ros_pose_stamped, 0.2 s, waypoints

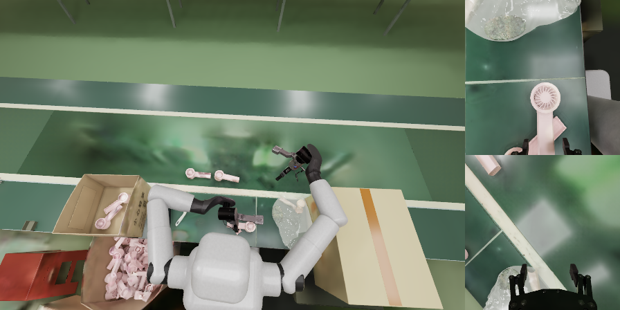R 505 -305 136, -7 28 -96, 73 -64 -24, 71. L 215 -51 92, -4 -22 -97, -100 4 4, 57. Camera 72 -28 1256, 44 2 -90, 5 -100 0
right_pose: {position: {x: 0.5047, y: -0.3052, z: 0.1355}, orientation: {x: -0.905, y: -0.400, z: -0.023, w: 0.143}}
right_gripper: {position: 0.0706}
left_pose: {position: {x: 0.2152, y: -0.0511, z: 0.0918}, orientation: {x: 0.691, y: -0.713, z: 0.065, w: 0.094}}
left_gripper: {position: 0.0567}

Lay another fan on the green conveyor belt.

right_pose: {position: {x: 0.5041, y: -0.3060, z: 0.1364}, orientation: {x: -0.905, y: -0.400, z: -0.024, w: 0.143}}
left_pose: {position: {x: 0.2116, y: -0.0593, z: 0.0878}, orientation: {x: 0.688, y: -0.720, z: 0.069, w: 0.059}}
left_gripper: {position: 0.0570}
